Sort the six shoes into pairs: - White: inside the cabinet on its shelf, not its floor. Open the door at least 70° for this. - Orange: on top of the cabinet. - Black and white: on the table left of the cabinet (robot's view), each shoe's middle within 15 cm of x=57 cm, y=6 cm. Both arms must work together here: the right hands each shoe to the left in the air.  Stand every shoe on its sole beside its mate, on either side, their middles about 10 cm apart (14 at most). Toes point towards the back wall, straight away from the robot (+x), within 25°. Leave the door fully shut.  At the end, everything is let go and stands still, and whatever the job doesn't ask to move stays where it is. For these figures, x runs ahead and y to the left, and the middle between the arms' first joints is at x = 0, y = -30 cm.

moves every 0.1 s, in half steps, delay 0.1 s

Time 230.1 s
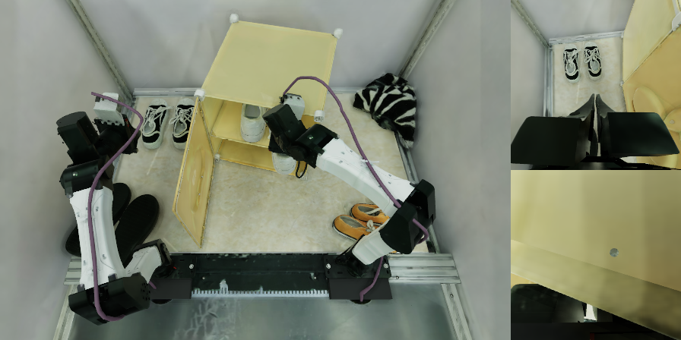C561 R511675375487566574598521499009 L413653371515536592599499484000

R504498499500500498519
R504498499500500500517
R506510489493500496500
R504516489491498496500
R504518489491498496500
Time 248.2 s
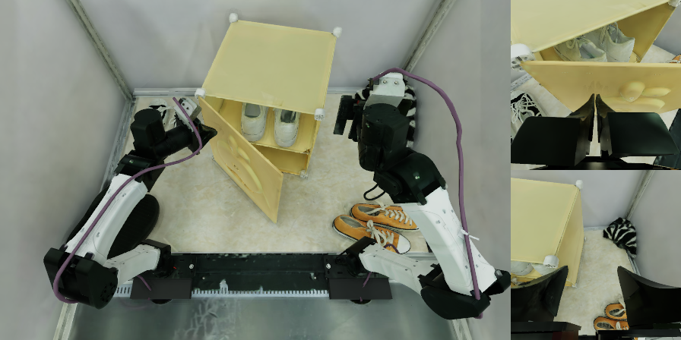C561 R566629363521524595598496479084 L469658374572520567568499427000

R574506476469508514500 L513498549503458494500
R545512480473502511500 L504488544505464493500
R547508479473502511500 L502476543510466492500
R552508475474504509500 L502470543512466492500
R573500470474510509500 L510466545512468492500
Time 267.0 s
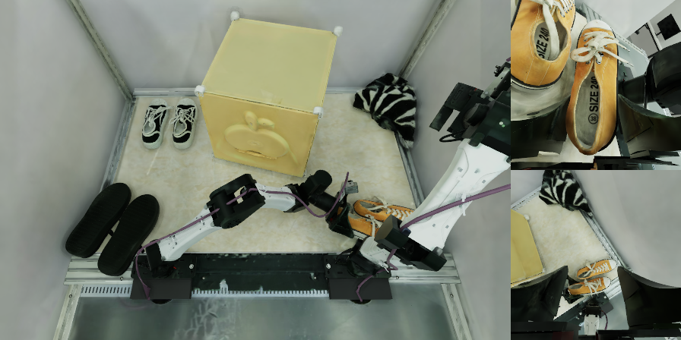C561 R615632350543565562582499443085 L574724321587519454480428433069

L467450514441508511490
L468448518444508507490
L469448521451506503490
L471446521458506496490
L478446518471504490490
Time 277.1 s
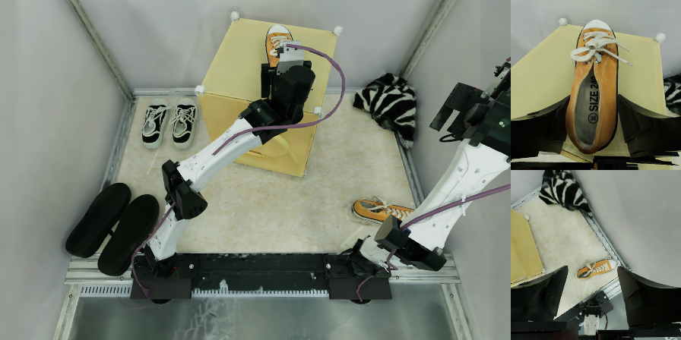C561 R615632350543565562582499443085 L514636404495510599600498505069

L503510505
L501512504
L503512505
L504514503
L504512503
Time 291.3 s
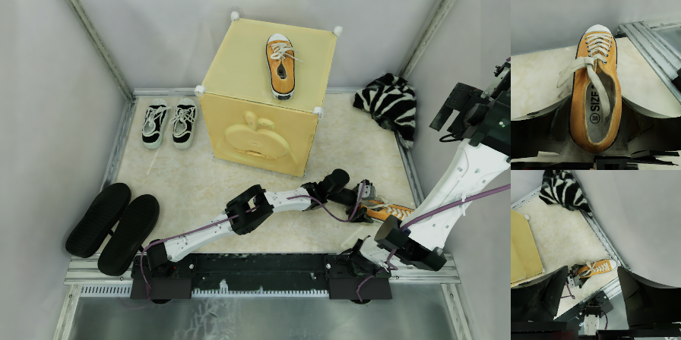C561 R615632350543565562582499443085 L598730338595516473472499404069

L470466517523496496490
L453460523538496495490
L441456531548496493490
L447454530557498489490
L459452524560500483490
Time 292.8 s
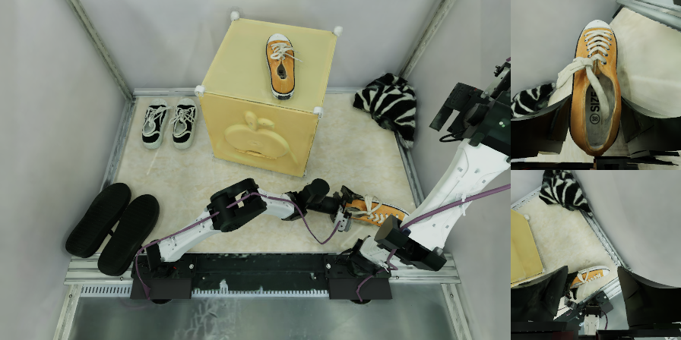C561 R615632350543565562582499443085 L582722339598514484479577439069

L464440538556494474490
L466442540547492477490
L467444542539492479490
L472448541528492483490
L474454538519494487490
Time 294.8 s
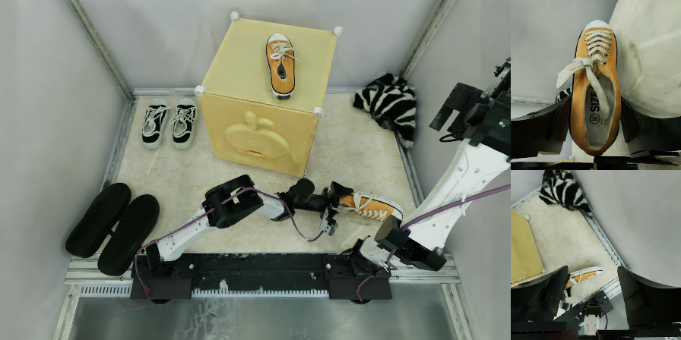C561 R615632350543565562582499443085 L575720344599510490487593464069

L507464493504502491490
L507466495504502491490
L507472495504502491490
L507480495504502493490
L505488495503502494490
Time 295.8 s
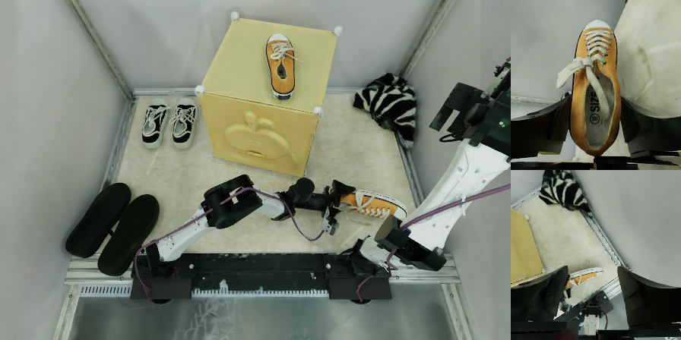C561 R614632350543565562582499443085 L576716344599506489491594466069

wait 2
L500508500
L498508500
L498508500
L498508500
L498508500
L498508500
L503472515498486498490
L508436532495472495490
L509390549494458487490
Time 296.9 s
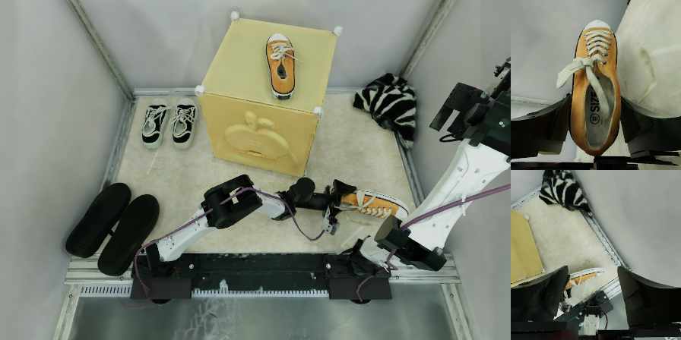C561 R614632350543565562582499443085 L577714345600505493492594466069

L508344561494448480490
L506356554496456481490
L497346558496452481490
L488354563493446482490
L479362567488440487490
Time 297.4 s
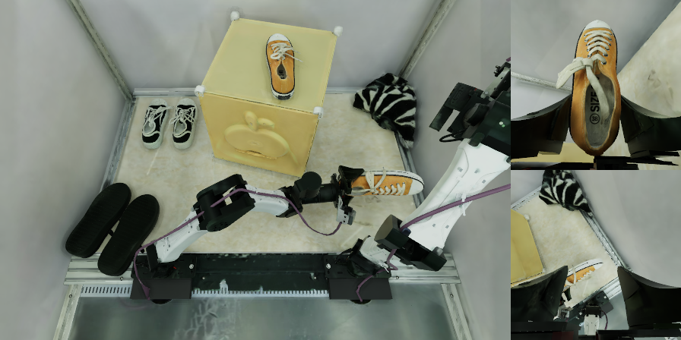C561 R614632350543565562582499443085 L579691352599494514510594467069

L470354568488436487490
L457342565492436486490
L445334561496434487490
L432336556498434489490
L423340552498436491490
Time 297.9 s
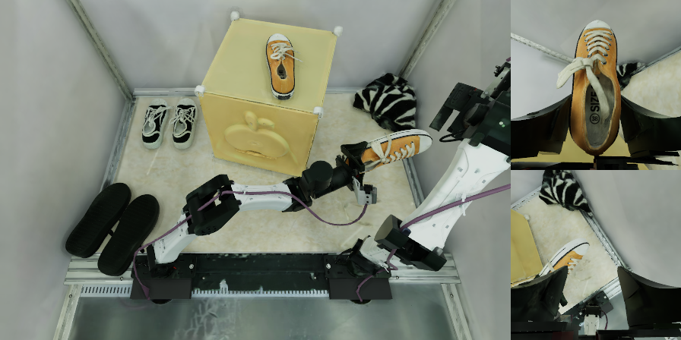C561 R614632350543565562582499443085 L575664361588486545529591471069

L410350545499438496490
L400358542500438498490
L388368539500438502490
L383374536499440504490
L370384538496440507490
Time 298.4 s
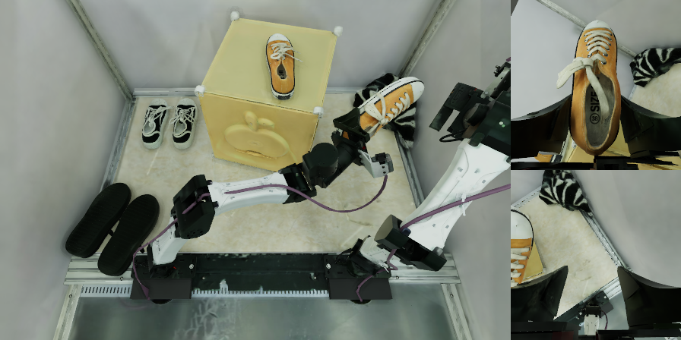C561 R614632350543565562582499443085 L561636367568480570542589485069

L361392542496440509490
L351404544496442511490
L344414547495442513490
L355436545493448515490
L365452545493452515490
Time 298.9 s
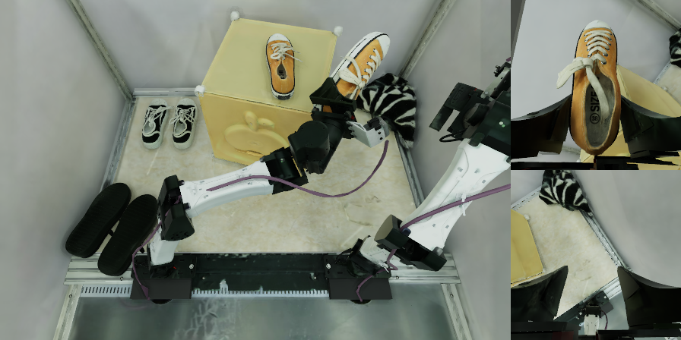C561 R614632350543565562582499443085 L539615372545479587545589498069

L378466541491456515490
L412486532491468515490
L415490526491470515490
L411492525491470515490
L397490527491466515490
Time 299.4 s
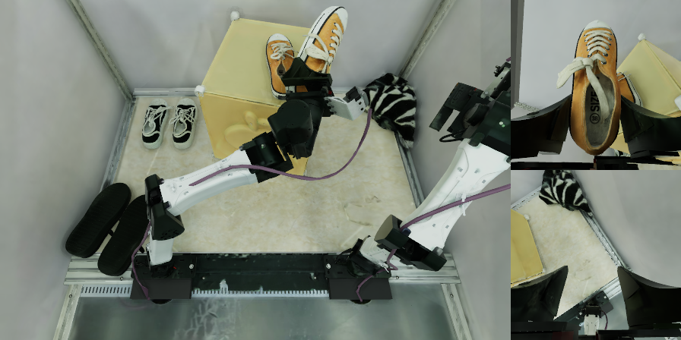C561 R614632350543565562582499443085 L521607377527482595544590504069

L408490525491470513490
L401498525489468512490
L402512523486468511490
L397524527483466513490
L422530523485472515490
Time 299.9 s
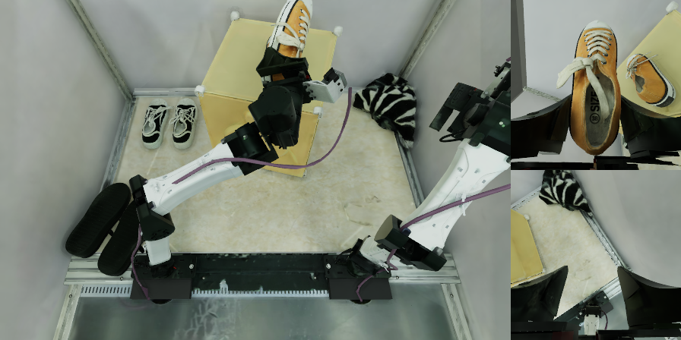C561 R614632350543565562582499443085 L506602379512484598544589509069

L424548526483474515490
L428568527479474514490
L422584532476472518490
L427596541475474515490
L434604546475476511490
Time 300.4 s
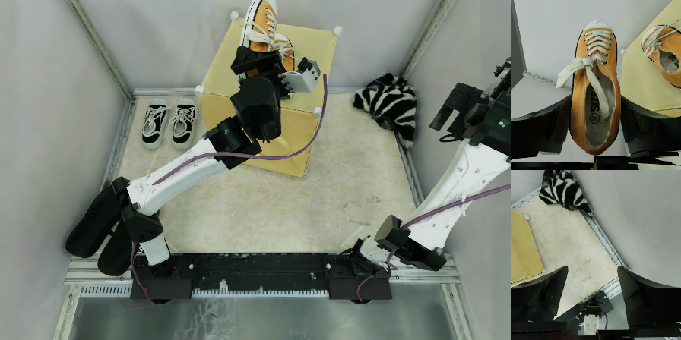C561 R614632350543565562582499443085 L491606383498490599542590510069

L448608545476482510490
L470610557475488501490
L487608567475496493490
L497590558477498491490
L509584567480502480490
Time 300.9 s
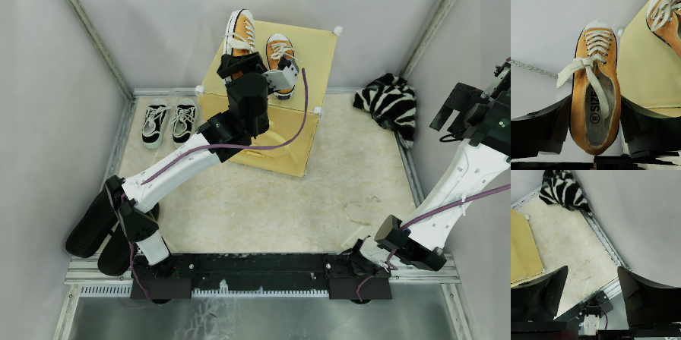C561 R614632350543565562582499443085 L483616391490498600548588506069

L520580575479502471490
L521574582481502460490
L514572582483500454490
L509572569483500452490
L511570557483500450490
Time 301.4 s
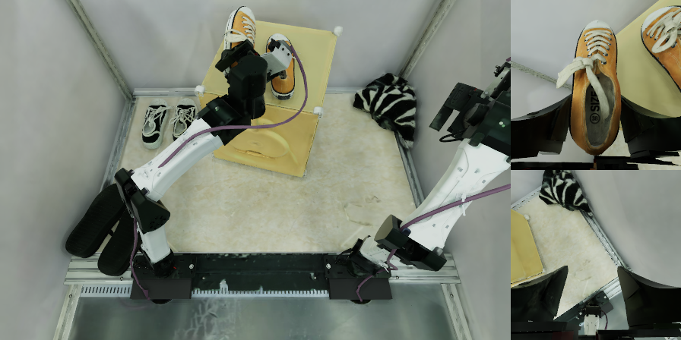C561 R614632350543565562582499443085 L484620403493504600570572502069

L511572547483500450490
L512572543484500448490
L510582543483500450490
L510586543481498449490
L507578536482498466490
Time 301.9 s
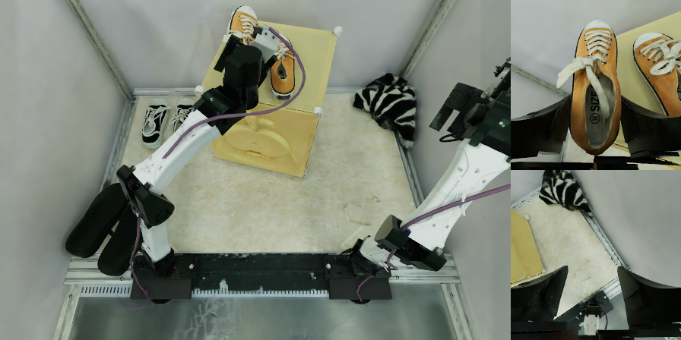C561 R614632350543565562582499443085 L485624408498508600590543498069

L508574534485498464490
L506566532487498461490
L504572529488496457490
L499576528488496459490
L498568522488496469490
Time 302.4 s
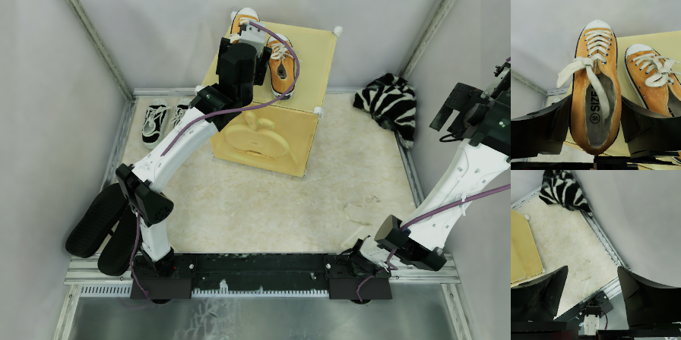C561 R614632350543565562582499443085 L487630411502512599598519496069

L493552515491496472490
L488532508495494473490
L485532505495494473490
L481530504496492479490
L479522504498492481490
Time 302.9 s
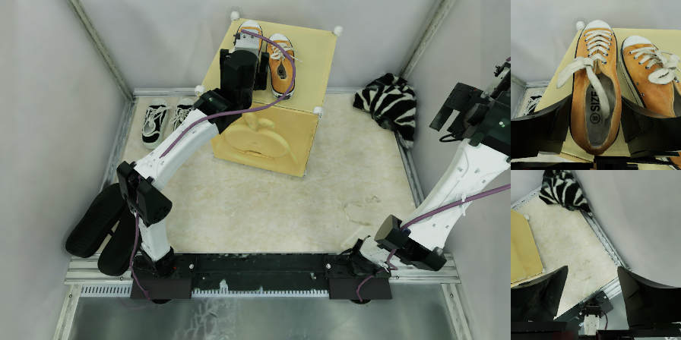C561 R614632350543565562582499443085 L488637412505516599600505494069

L479514504498492487517
L479512504498492491517
L477510504499492496516
L477526504494494501500
L478548508486494508500
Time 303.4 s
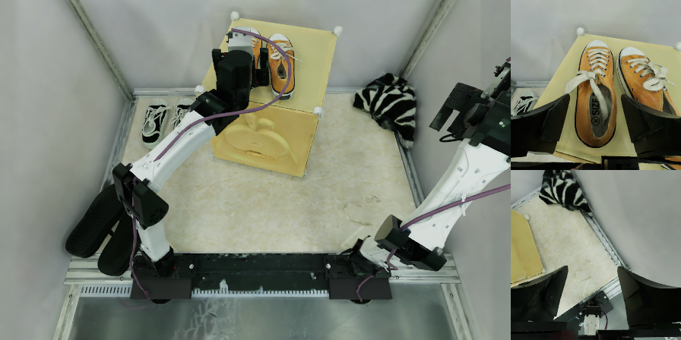C561 R614632350543565562582499443085 L488630411506508600600494495085

L482566511481494513500
L484572511481494515500
L493568507481496515500
L497556504485498513500
L497538504490496510500
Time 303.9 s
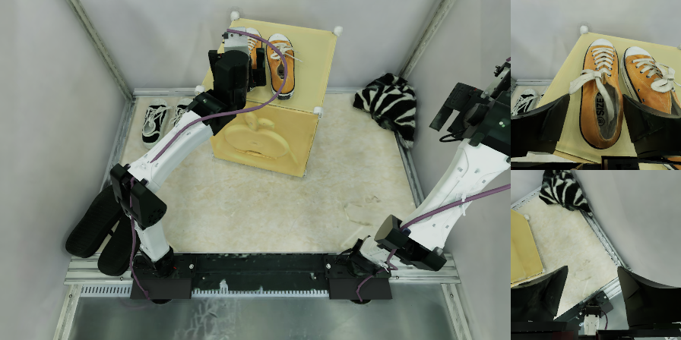C561 R614632350543565562582499443085 L486635412504513599600495496085

L497528506493496507500
L497522506495496507500
L497522506495496507500
L497522506495496507500
L497522506495498507500
L497520506495498507500
L497520504495498507500
L499520504495498505500
L499520504495498505500
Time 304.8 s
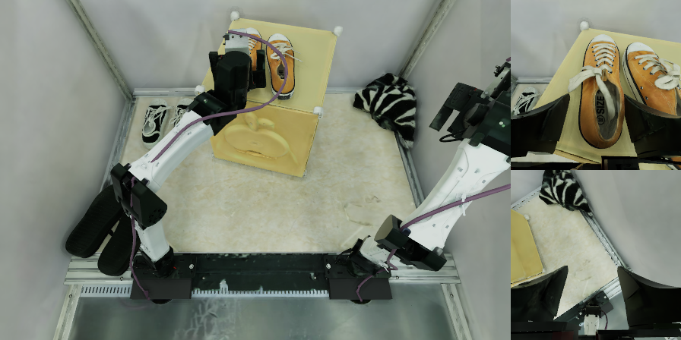C561 R614632350543565562582499443085 L486635412504513599600496497085

L499520504495498505500
L498520502495498505500
L498520502495500505500
L500520502495500505500
L500520502495500505500
L498520502495500505500
L498520502495500505500
L498520502495500505500
L498520502495500505500
L499516494493500507500
L498512487492498509500
L496496479492496509500
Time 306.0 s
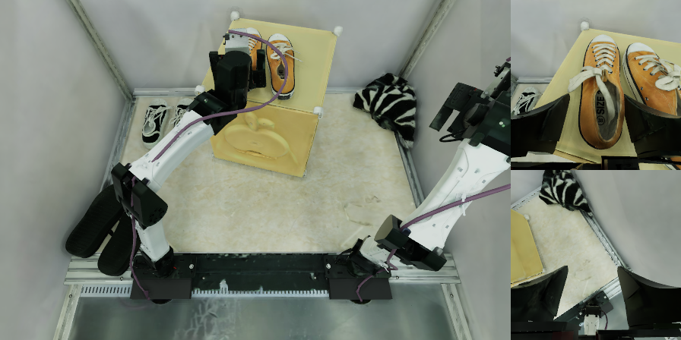C561 R614632350543565562582499443085 L486635412503514599600496498085

L493480472494496509500
L490470449495496507500
L487460430497498506500
L482456405
L482452382497500504500
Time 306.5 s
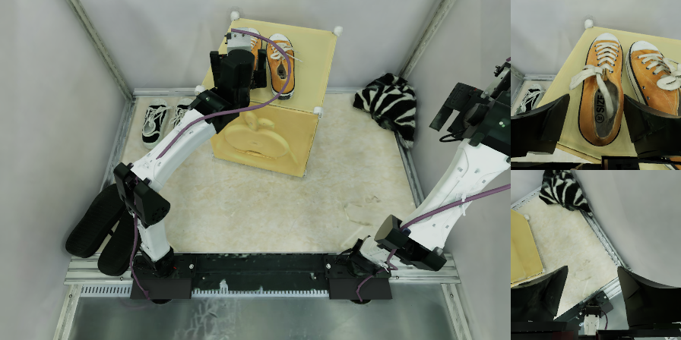C561 R614632350543565562582499443085 L485635410497516599600499503085

L483450380
L485442379500506500500
L489440390503508494500
L491420400511508486500
L492404417517506475500
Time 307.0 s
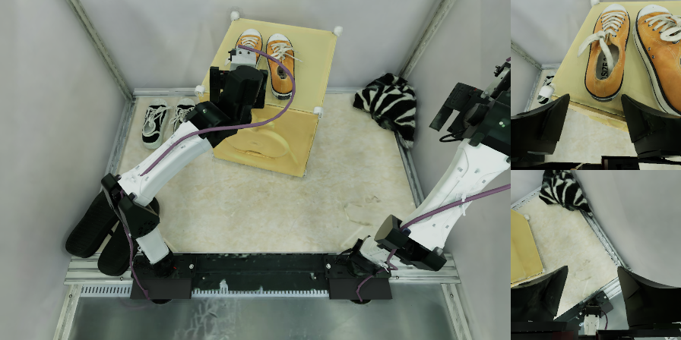C561 R614632350543565562582499443085 L483638391493526596599516502085

L488382414523506468500
L487372410523506464500
L492380425523508464500
L495386442524508462500
L498392461522508460500
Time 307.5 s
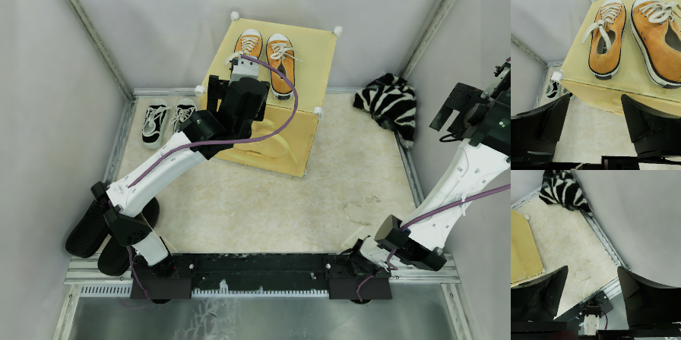C561 R614632350543565562582499443085 L482634382494525597598519501085

L500398469522508460500
L501398472522510460500
L503400472522510460500
L503402472522508460500
L503402472522508460500
L503402472522510460500
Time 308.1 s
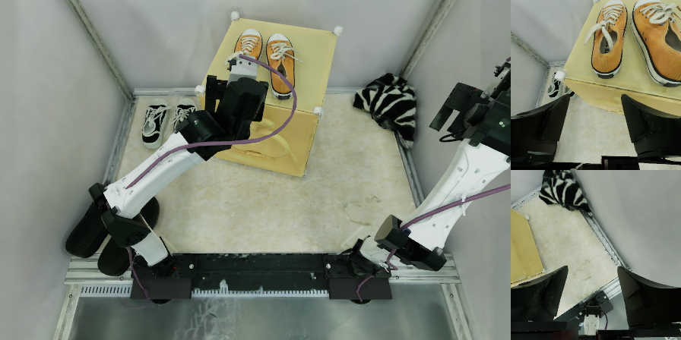C561 R614632350543565562582499443085 L482632381494525597599517501085

L501406476522508461500
L497420483519506467500
L504446493513504474500
L512480500507504487500
L519508506
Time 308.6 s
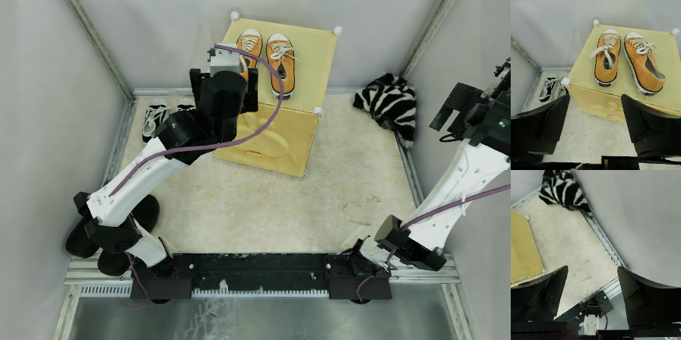C561 R614632350543565562582499443085 L480619377499515599600499501085

L517520507497504504500
L513522507497502506500
L511524508495502507500
L507524505495500507500
L505518505496500507500
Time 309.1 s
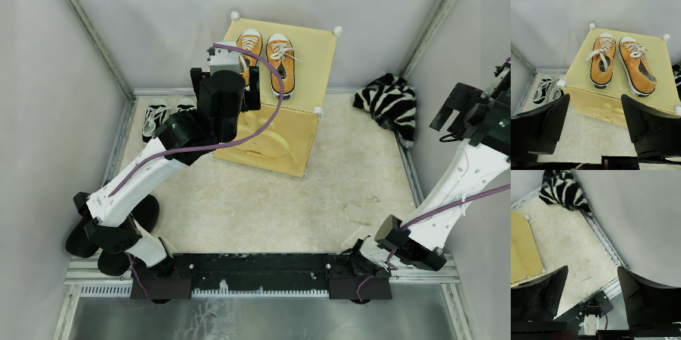C561 R614632350543565562582499443085 L482619378502515599600498499085

L500512502497498506500
L496506501
L494502499
L494502499
L494500499
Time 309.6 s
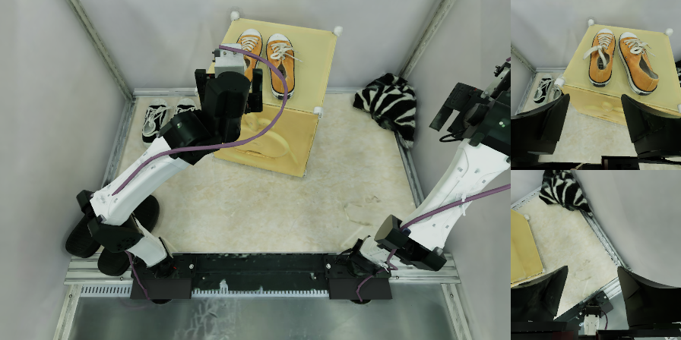C561 R614632350543565562582499443085 L483621378501516599600500499085

L496498499
L496498499
L496496499
L496496501
L496496499
L496496501
L498496500
L498496500
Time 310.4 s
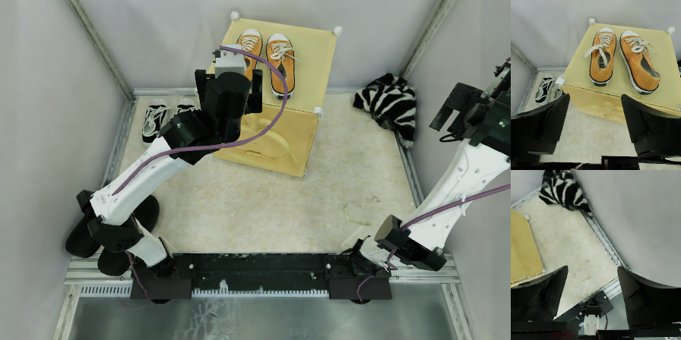C561 R614632350543565562582499443085 L482622378501517599600501499085

L498496500
L498496500
L500496500
hold
hold
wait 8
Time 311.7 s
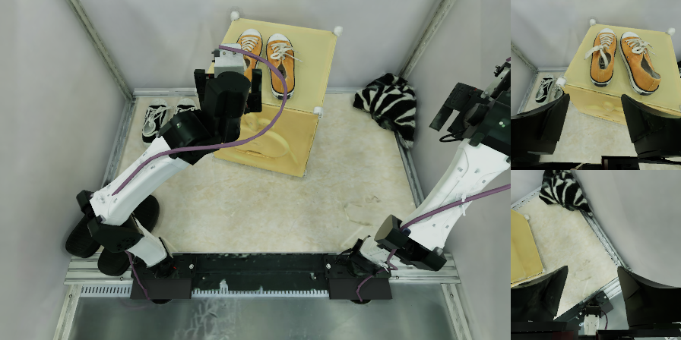C561 R614632350543565562582499443085 L482621378500516599600501499085

done
